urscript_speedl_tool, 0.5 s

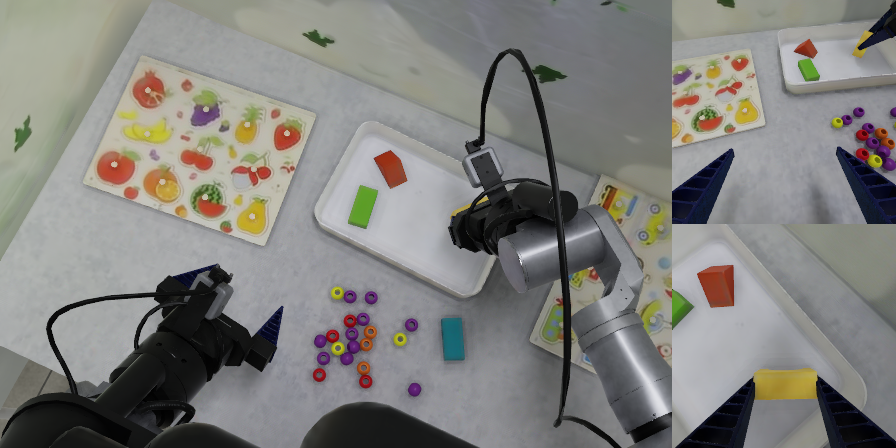R 202 1087 322, -21 86 46, 91 0 41, 59. L -120 1014 190, 45 58 68, 84 0 -55, 103. Camera 1119, 0 96 27, 100 0 0

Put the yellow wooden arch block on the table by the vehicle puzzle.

speedl(in_tool([0.008, -0.003, -0.031, 0.00, -0.01, 0.00]), a=5) # right
rq_move(141) # right
speedl(in_tool([0.000, 0.000, 0.000, 0.00, 0.00, 0.00]), a=5) # left
rq_move(0) # left
